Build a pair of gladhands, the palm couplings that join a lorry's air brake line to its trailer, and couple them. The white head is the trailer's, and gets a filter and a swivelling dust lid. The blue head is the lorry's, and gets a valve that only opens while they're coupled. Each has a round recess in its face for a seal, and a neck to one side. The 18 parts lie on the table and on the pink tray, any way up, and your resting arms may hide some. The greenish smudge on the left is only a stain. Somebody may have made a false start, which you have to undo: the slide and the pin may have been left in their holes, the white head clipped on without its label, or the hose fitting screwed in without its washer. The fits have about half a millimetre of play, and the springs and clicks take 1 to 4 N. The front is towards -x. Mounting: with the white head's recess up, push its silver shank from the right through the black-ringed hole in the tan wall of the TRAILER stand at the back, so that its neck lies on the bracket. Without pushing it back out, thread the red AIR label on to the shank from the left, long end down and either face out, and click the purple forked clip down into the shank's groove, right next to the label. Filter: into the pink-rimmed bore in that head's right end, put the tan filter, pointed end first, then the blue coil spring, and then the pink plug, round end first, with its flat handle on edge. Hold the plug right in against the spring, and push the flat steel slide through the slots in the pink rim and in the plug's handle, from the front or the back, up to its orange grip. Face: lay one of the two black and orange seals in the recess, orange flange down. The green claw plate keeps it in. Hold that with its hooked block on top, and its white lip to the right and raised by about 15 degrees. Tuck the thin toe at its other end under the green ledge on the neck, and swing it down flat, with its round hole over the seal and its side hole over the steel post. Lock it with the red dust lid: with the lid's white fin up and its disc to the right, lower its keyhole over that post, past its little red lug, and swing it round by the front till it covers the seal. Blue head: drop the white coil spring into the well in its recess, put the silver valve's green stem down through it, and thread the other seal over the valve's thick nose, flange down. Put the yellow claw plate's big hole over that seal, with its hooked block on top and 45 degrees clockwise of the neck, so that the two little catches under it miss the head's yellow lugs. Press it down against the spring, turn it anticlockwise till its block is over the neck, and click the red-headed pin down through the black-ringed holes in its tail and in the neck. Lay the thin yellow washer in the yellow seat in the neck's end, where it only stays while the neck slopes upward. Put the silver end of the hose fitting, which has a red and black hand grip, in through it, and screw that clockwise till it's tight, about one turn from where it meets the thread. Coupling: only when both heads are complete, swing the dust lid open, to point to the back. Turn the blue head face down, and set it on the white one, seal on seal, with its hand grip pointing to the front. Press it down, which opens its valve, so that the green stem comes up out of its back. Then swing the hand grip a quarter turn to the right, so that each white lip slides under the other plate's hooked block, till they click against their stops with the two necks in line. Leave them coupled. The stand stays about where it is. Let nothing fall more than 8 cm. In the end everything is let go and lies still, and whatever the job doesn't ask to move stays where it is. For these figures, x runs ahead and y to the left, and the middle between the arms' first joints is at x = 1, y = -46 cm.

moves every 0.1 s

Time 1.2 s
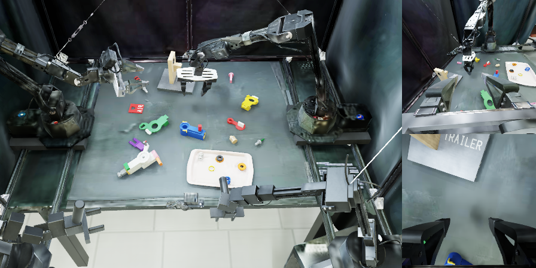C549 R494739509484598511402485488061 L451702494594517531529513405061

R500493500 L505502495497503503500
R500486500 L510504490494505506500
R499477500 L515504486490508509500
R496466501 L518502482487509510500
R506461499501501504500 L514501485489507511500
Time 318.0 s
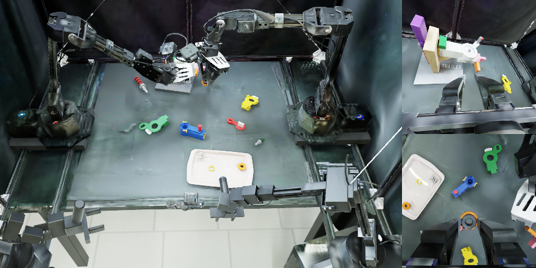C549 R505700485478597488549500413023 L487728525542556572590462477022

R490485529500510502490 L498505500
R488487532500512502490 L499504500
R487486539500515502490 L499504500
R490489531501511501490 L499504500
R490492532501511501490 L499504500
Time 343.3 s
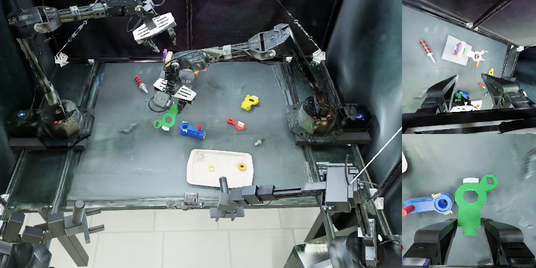C549 R477734483492600498589506455033 L470695526535589528590459518059

R511470502517488495490 L529481469481509492500
R511469500518486494490 L529483469480508492500
R511469500518486494490 L529486469480508492500
R511470501518487494490 L529488470480508492500
R511469501518487495490 L529492470481508492500
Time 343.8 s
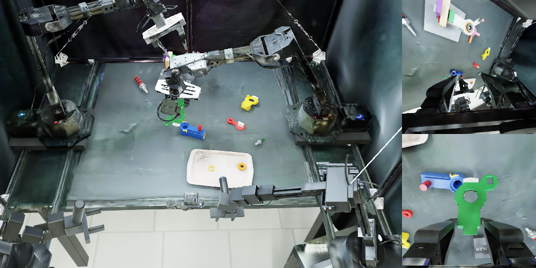C549 R483726482504597522597502475033 L480691512544590495588458521059

R511469502518487495490 L529494470481508492500
R511469501518487495490 L529497469480508492500
R512470501518487494490 L529499468480508491500
R513471501518486493490 L528501468480508491500
R514472502518487493490 L528503469480508491500
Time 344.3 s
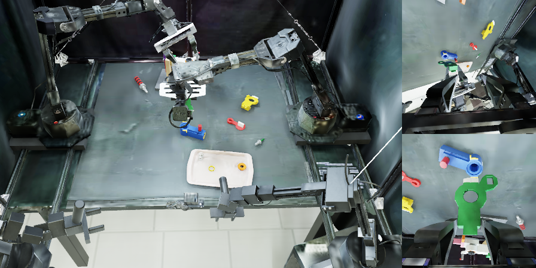C549 R488718481507589545600495494033 L490694500548581467588458524059

R514474503517488494490 L528508469481507492500
R513476503516489494490 L528512469482507492500
R510480503513491495490 L524509474486505493500
R511479502514490495490 L520510476490504495500
R513476503516489494490 L517510478494502496500
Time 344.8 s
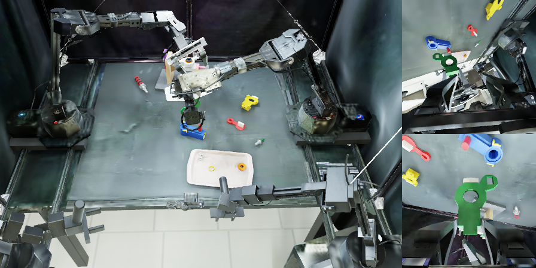C549 R493711481507576565598483510033 L500701489550567445587458527059

R515474501518487493490 L511505484497501497500
R515474501518487493490 L506499489498501498500
R514475502517488493490 L503495493
R512477502516489494490 L503495495
R510480503514491495490 L503495495
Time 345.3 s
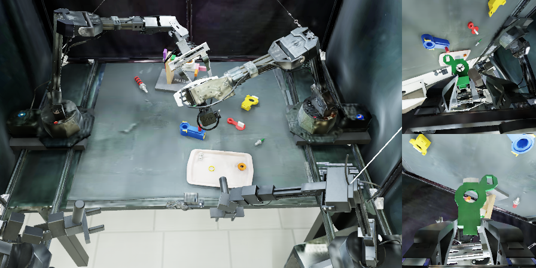C549 R498703481501559581592468522033 L502704487550566443587458527059

R506485503509494498490 L502494495
R505487503507496498490 L503493495
R506488503508495498490 L502493495
R506487502509495497490 L502493495
R506486501509494497490 L503493495
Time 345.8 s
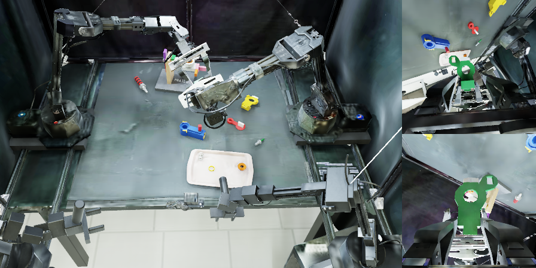C549 R500700481497551586589461525033 L502704487550566443587458527059

R506486501508494497490 L503493495
R505489502507496498490 L502493495
R503491502505498499490 L502493495
R502493502503499500490 L502493495
R502494502 L502493495
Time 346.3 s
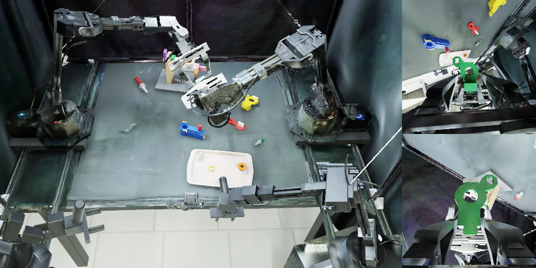C549 R501698480495547588587458527033 L502704487550566443587458527059

R501494502 L502493495
R501494502 L502493495
R501494502 L503493495
R501495502 L502494495
R501495502 L502494497
R501495502 L501494499
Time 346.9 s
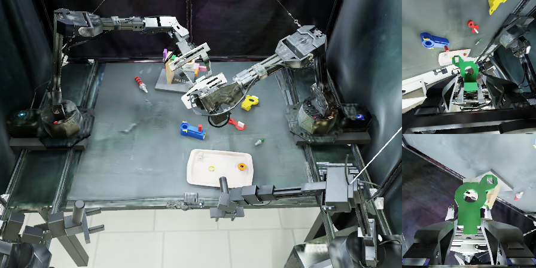C549 R502698480495547588587458527033 L502703486550565442587458528059

R501494502 L501495499
R501494502 L501495499
R501495501 L501495499
R500496501 L501495499
R500496501 L501495499
R500496501 L501496499
R500496501 L501495499
R500496501 L501495499
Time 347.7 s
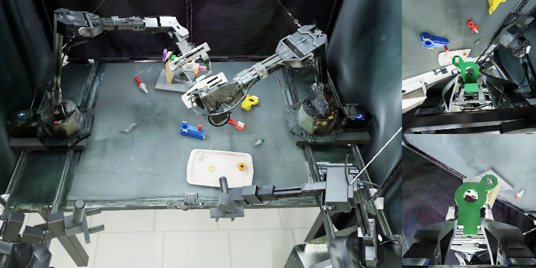C549 R502697481495546589586458527033 L502703486550565442586458527059

R501497501 L501496499
R501498500 L501496499
L501496499
L501496500
L501496500
L501496500
L500497500
L500497500
L500497500
L500497500
L500497500
L500498500
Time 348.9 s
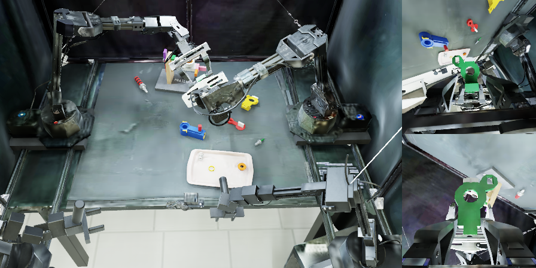C549 R502696481495545589586457527033 L502703486550564442586457527059

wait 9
L503503497
R500500499 L506507493
L507509491499501500500
L507511491
L506513493
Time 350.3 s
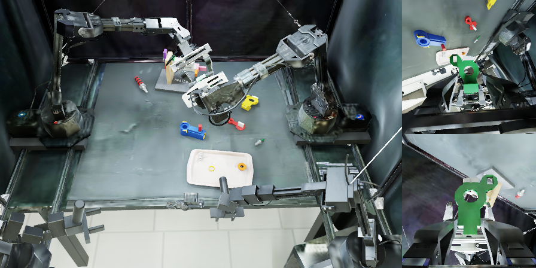C549 R502696481495545589586457527033 L504703483551564442586456527059

L506514494
L506514494498501502500
L506514494
L505513495
L503511496
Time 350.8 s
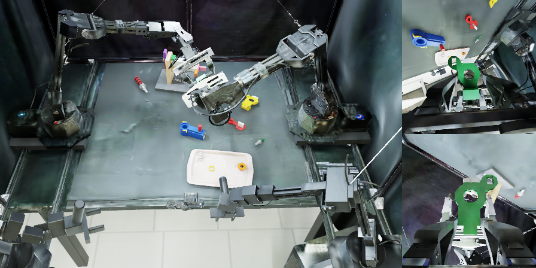C549 R502696481495545589586457527033 L506705482551563441586456527059

L502509497
L502508499
L501509499
L501509499
L501508499
L501508499
L501508499
L501505499
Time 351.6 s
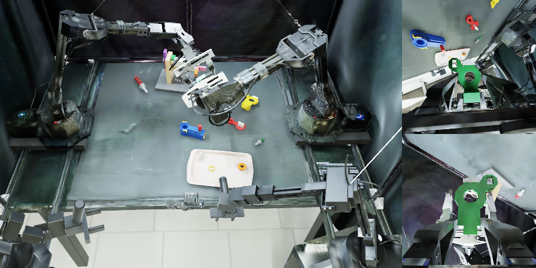C549 R502696481495545589586457527033 L506707481550563441586457527059

L500503498
hold
hold
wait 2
L500501500499500500460
L500501500499500500460
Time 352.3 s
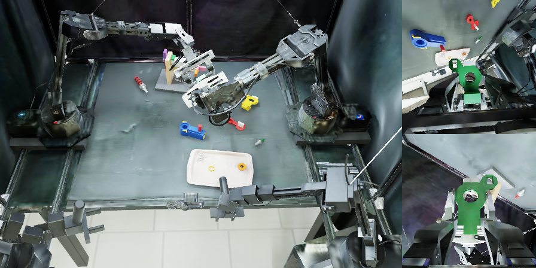C549 R502696481495545589586457527033 L506707481550563441586457527052

L500502500500500500460
L500501500500500500460
L500500501500500500460
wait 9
R500500500500500500514
R501500500500500500513
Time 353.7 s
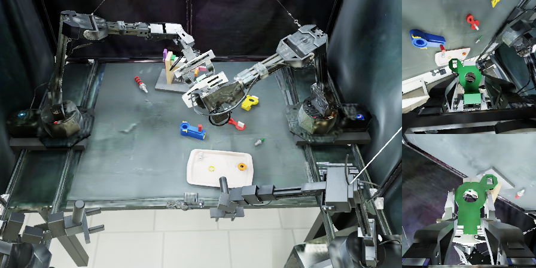C549 R502696481494545589586457527039 L506707481550563440586457527052

R500500500500500500512
hold
hold
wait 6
R501497492
R502492484
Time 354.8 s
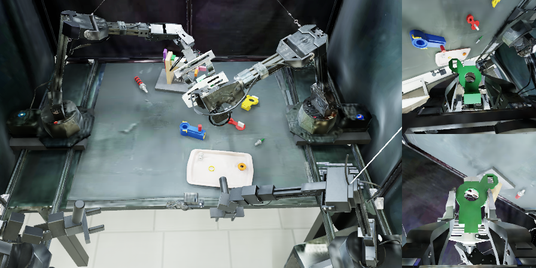C549 R502696481495545589587457526046 L506707481549563440587458527052

R501489478
R500490475
R500496483
R499501492
R498503497
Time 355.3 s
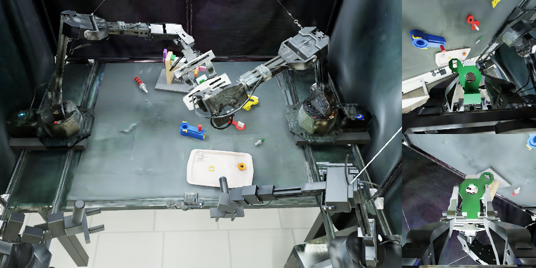C549 R503692473494545589587459527046 L506708481549563440587458527052

R498503499
R498504499 L488493498
R498504499 L476487498
R498503499 L465482497
R498504499 L461482498
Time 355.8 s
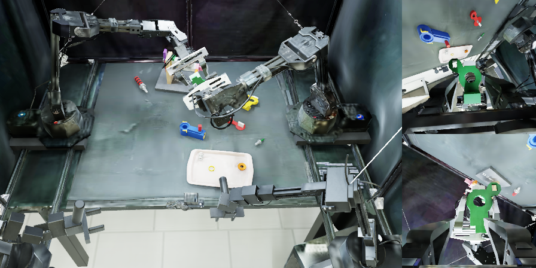C549 R503692473494545589587459527046 L499703480550563440586457526052

R498504499 L464485499
R498503499 L477494505504503499490
R498504499 L489502511508506497490
R498503499 L494507517512509495490
R498504499 L497506522515511493490
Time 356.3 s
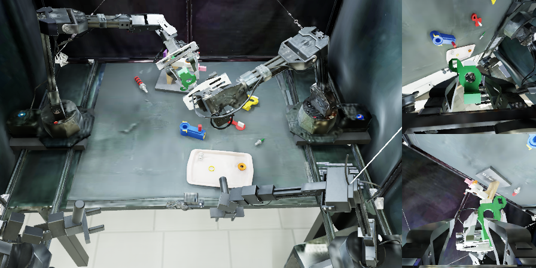C549 R503692473494545589587459527046 L491700483549566443585449514052

R508499500500504501482 L499505524516512492490
R518495502499509504482 L500508525516512492490
R527492504497515508489 L500510525516512493490
R532490505496518511500 L500510526516512493490
R532491505496519511500 L500509525516512493490
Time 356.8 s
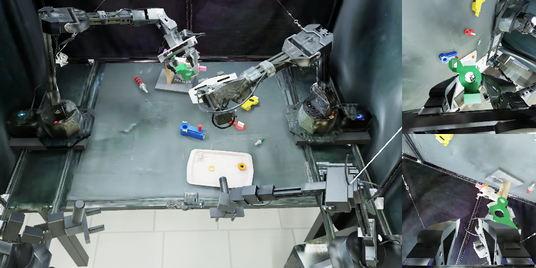C549 R512689474505549587595470511028 L491701493548573451576438483052

R531494505496519511500 L500509526516512493490
R529496506496520511500 L500509526516512492490
R529498507496520510500 L501510526516512492490
R527499506496520510500 L501510526516512492490
R526500506496520511500 L501510525517512492490
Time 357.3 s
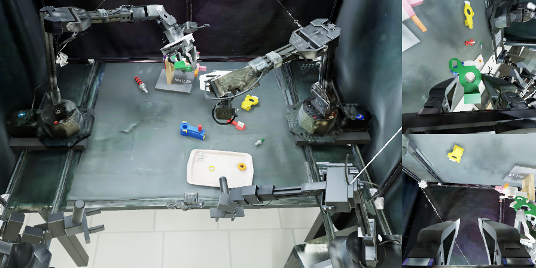C549 R524687475520556580598489483028 L491703503550577460560436453052

R525502506496520511500 L501509526517511492490
R524503506496520511500 L500508526516511492490
R523505505496520510500 L500508526516512493490
R521506504496520510500 L500509527516512493490
R520508504495520510500 L501509526516512492490
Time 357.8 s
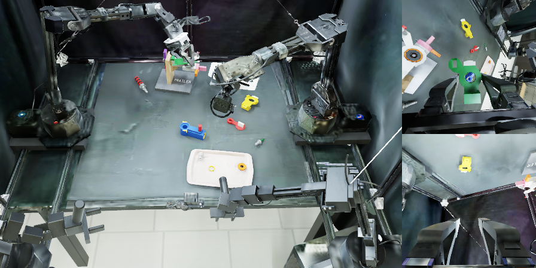C549 R534688476531566569589505454028 L491705513554578469539444427052

R519509505495520511500 L501509527516511492490
R518511504496519511500 L500510526516511492490
R516512504496519511500 L499511526516511492490
R514514503495519511500 L498512524516511493490
R513516503495520511500 L498513524515511493490
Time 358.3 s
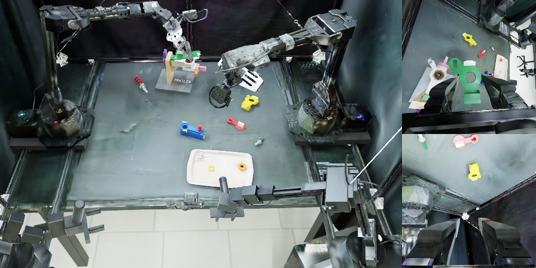C549 R541692478536576554569517430028 L492705524561576479515462408052

R511517503495520510500 L498513523515511493490
R510519503495520510500 L498514523514511493490
R509520502495520511500 L498514524514511493490
R508521502496520511500 L498514524514511493490
R506523501496519511500 L498514523514511493490
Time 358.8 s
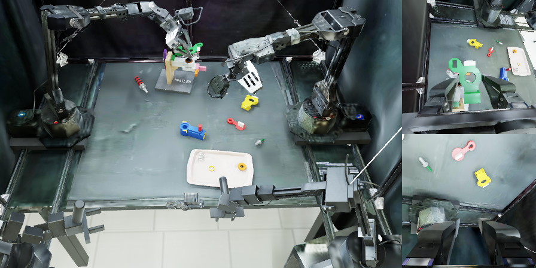C549 R545699479534586538541523412028 L492707534569571485491487401052

R505525502496519511500 L498514523514510493490
R504526502495520511500 L498520518510507495490
R503528502495520511500 L498526514506505497490
R501529502495520511500 L498523506
R500530501495520511500 L498516502
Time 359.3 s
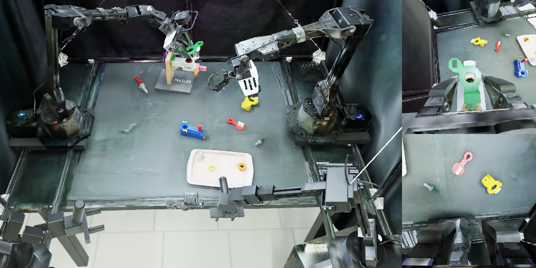C549 R547709479526594523509521403028 L492711540573568487480503402052

R499531501495520511500 L498511500
R498532501495520511500 L499509500
R497534501495520511500 L498510500
R496535501495520511500 L498508500
R494537501496521511500 L498507500
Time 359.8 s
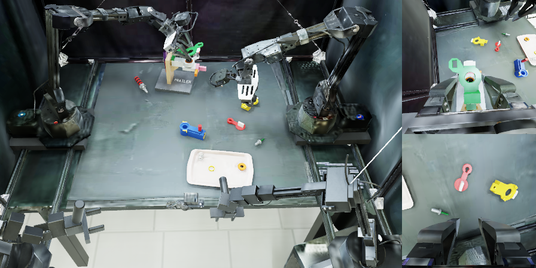C549 R545722480513599511476514404028 L492712540572568487480502402052

R493538501496521511500 L498506500
R492539501496519511500 L499506501
R492538501496516509500 L499506501
R493534500496514506500 L499506501
R496530500497509503500 L499505501
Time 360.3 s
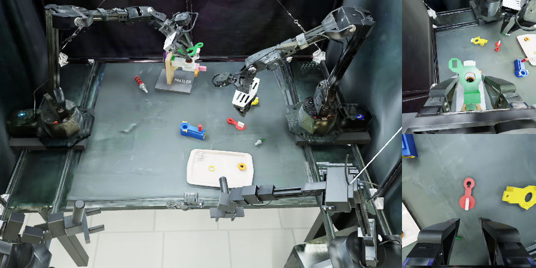C549 R541735480497600504452503412028 L492713540572568487480502402052

R498526501498506501500 L499505501
R500523501499504500500 L499504501
R501519501499504499500 L498503500
R502517501499503498500 L499502500
R502517501499503498500
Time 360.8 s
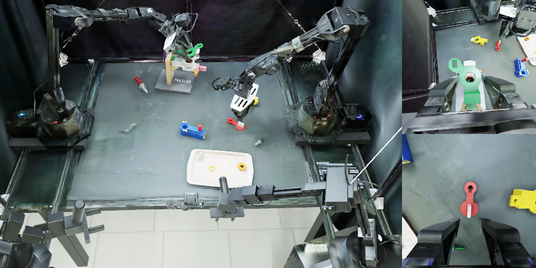C549 R540741480495600503449500414028 L492714540572568486480501402052

R502516501499504498500
R501516501499504499500
R502514501499503499500
R503512501
R504509501500502497500
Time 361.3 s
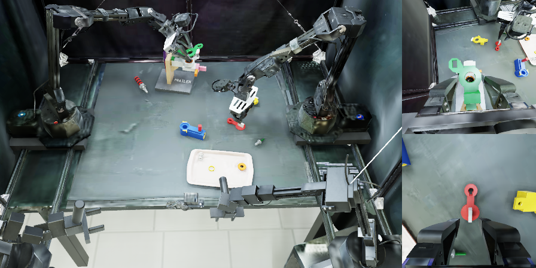C549 R539744480493600503447499415028 L492714540572568486480501402052

R504508501500502497500
R504508500
R504508500
R504508500
R504508500
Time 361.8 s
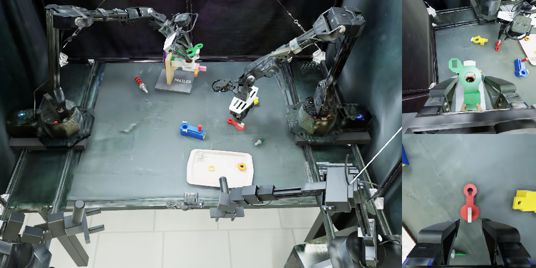C549 R539744480494600503446500416028 L492714540572568486480501402052

R504508500
R503505500
R502505500
R502504500
R502504500
R502504500
R502504500
R502504500
R502503500
R502503500
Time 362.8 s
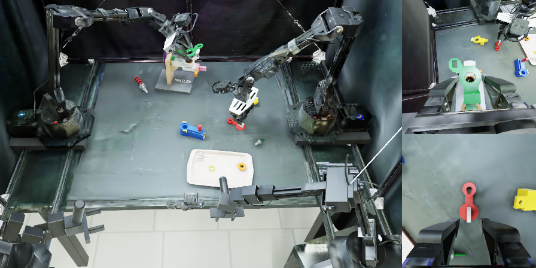C549 R540745480496600503446500416028 L492714540572568486480501402052

R501502500
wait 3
R500505501
R500510501
R500512501
R500511501
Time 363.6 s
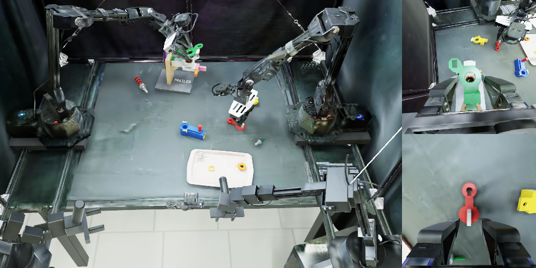C549 R540749480496600503446500416028 L492714540572568486480501402052

R500509501
R500508501
R500508501
R500509501
R500506501
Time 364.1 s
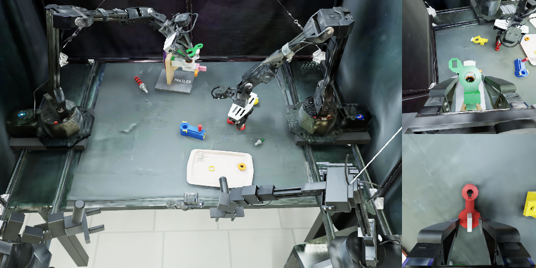C549 R539752480496600503445500416028 L492714540572568486480501402052

R501503501
R501501501
hold
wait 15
R500500500500500500472
R500500500500500500472
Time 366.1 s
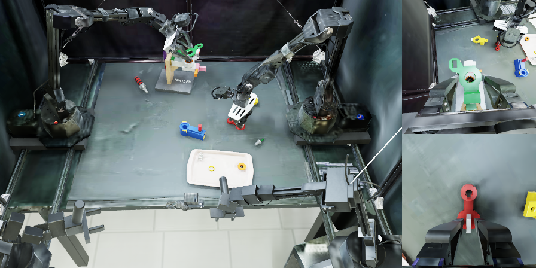C549 R540753480496600503445500416010 L492714540572568486480501402052

R500500500500500500485
R500500500500500500495
R500500500500500500495
R500500500500500500495
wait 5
L500503500
L500506500
L500510499
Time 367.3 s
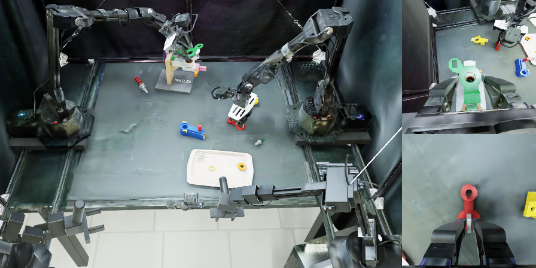C549 R540753480496600503445500416006 L492714540572568487480502402052

L499511499
L499509499
L499509500
L499510500
L499509499
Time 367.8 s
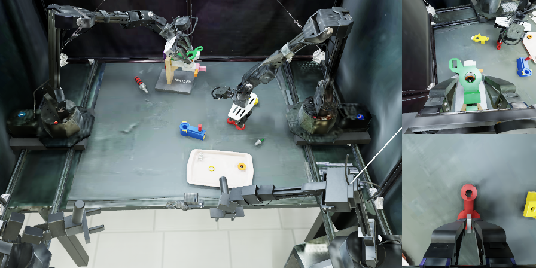C549 R540753480496600503445500416006 L492718540572568487480502402052

L498506500
L499504499
L499503499
L499503500
L499502499
L499503499
hold
L499502499
L499502499
L499502499
L499502499
L499502499
L499502499
L500502500
L500502500
hold
L499502500
L498503500500499500490
L496503501
L494503501
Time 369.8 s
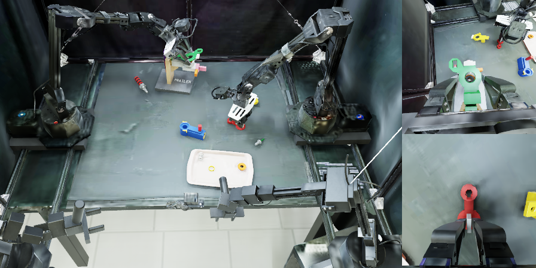C549 R540753480496600503445500416006 L491719540572568487481501402052

L494501502501499502490
L494500503501499505490
L495500502501500504490
L498497501
L499496501
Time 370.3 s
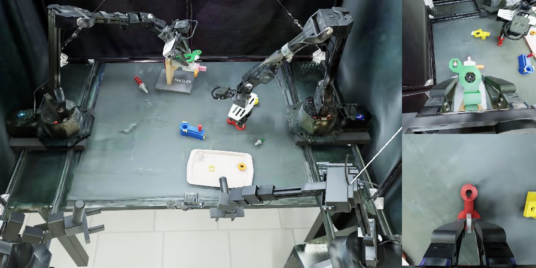C549 R540753480496600503445500416006 L490721540570571487481501402052

L499496501
L499496501
L499496501
L499496501
L499496501
L499496501
L499496502
L499496502
L499497501
L499497501
L499496502
L499496502
L499497501
L499496502
L500499501501499503490
L500501501500500505490
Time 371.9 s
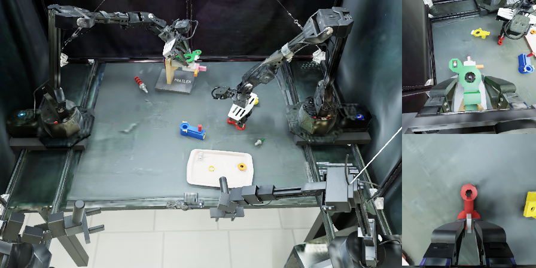C549 R540753480496600503445500416006 L490721540568572488481501402052

L500504501500500507490
L500506501500500508490
L500506501501500508490
L500506501501500508490
L500507501501500509490
